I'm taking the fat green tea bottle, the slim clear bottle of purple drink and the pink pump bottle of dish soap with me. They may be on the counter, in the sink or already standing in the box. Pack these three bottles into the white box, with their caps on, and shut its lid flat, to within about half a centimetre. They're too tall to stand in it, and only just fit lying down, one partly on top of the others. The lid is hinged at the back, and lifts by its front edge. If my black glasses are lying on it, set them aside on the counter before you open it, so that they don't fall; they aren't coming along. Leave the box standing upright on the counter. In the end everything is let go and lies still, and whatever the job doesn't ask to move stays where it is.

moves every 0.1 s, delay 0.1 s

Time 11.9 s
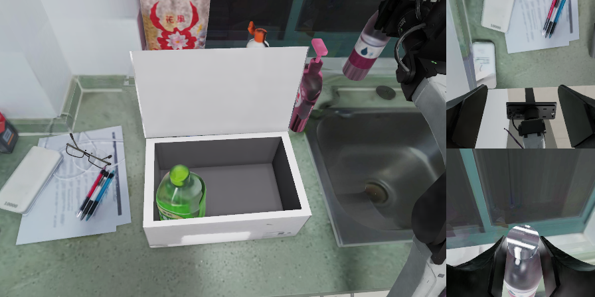C554 R596586413508490599600500492039 L405602314500589546600499503087

R511500546514506498490
R508503538513505498490
R503504523512504498490
R499500514512502498490
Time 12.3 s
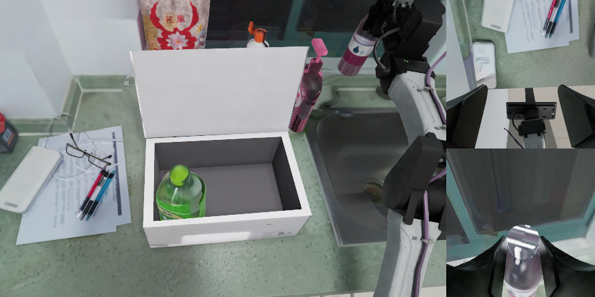C554 R601600430514488598599501486039 L405602314500589546600499503087

R497492504513501497490
R498486501515501497490
R498487499515501497490
R498494499513500497490
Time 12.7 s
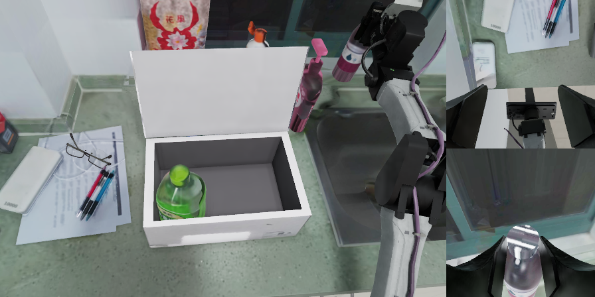C554 R601608433515487598599501484039 L405602314500589546600499503087

R498502500508500498490
R498507501505500498490
R498512501501500499490
R498518502499500499490
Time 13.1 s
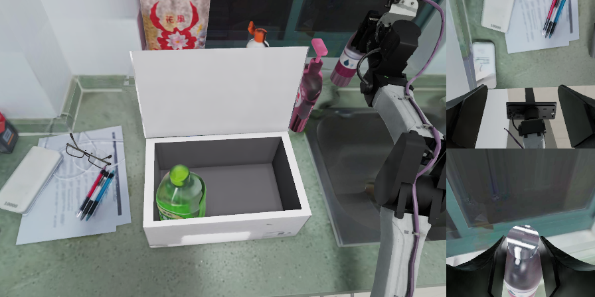C554 R602613434516488598599501484039 L405602314500589546600499503087

R498524502496500499490
R498532501494500500490
R497540500491499500490
R497544500489499500490
